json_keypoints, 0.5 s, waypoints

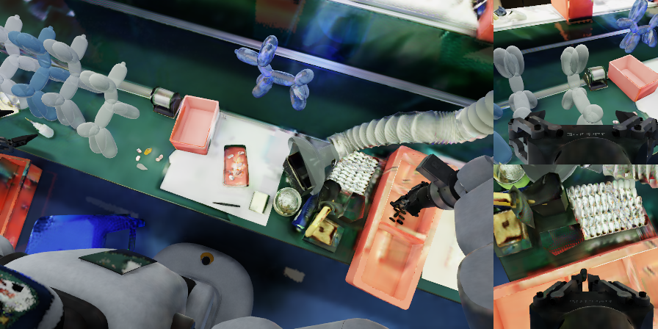R 436 -530 161, 5 11 -99, 91 -41 0, 9. L 296 463 275, 75 -29 -60, -37 -93 -2, 102. Camera 144 -198 966, 31 11 -94, 33 -95 0
{"right": {"points": [429.7, -543.6, 280.0, 422.2, -524.0, 160.9, 448.8, -536.2, 160.8]}, "left": {"points": [205.8, 498.1, 347.0, 273.1, 407.0, 274.4, 318.3, 519.9, 276.5]}}

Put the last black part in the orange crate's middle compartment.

{"right": {"points": [439.1, -619.6, 260.2, 432.2, -602.8, 140.9, 455.2, -611.7, 140.9]}, "left": {"points": [205.8, 498.1, 347.0, 273.1, 406.9, 274.4, 318.3, 520.0, 276.5]}}
